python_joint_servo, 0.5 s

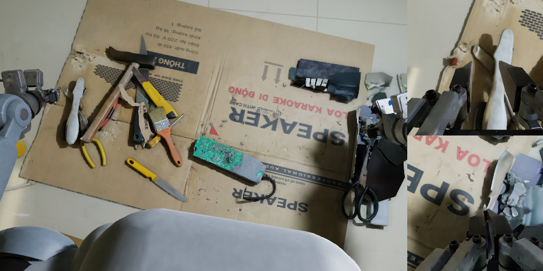R joints 7 25 -87 81 81 -27 -4, 438 -419 111, 24 10 -97, 41 -91 0, 5. L joints 83 -42 -36 -91 -62 42 -13, 409 514 135, 48 10 -87, 23 -97 1, 28. Camera 106 16 1176, 22 3 -97, 15 -99 0
right.servo_j([0.128, 0.434, -1.525, 1.407, 1.415, -0.475, -0.077])
right.gripper.move(0.005)
left.servo_j([1.448, -0.733, -0.621, -1.581, -1.080, 0.737, -0.236])
left.gripper.move(0.028)

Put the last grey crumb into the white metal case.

right.servo_j([0.013, 0.530, -1.541, 1.139, 1.423, -0.344, -0.206])
right.gripper.move(0.000)
left.servo_j([1.258, -0.691, -0.363, -1.213, -1.056, 0.554, -0.078])
left.gripper.move(0.027)
